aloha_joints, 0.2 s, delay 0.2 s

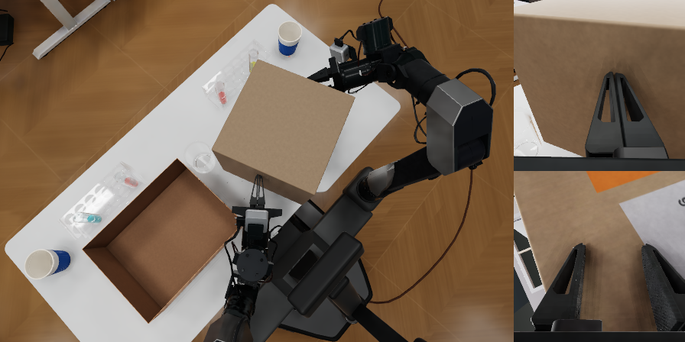R joints -24 88 -65 30 65 51, 315 -308 246, 58 73 -37, -41 -13 -90, 44. L joints -64 104 -39 -70 14 3, 245 -60 259, 64 -77 5, -77 -64 -1, 0. Camera 169 26 878, 15 -15 -98, -72 -69 0
[-1.109, 1.817, -0.678, -1.228, 0.238, 0.051, 0.00, -0.421, 1.535, -1.134, 0.517, 1.137, 0.897, 0.47]

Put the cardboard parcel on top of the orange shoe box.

[-0.970, 1.676, -0.609, -1.240, 0.004, 0.018, 0.00, -0.212, 1.429, -1.148, 0.372, 1.099, 1.177, 0.46]
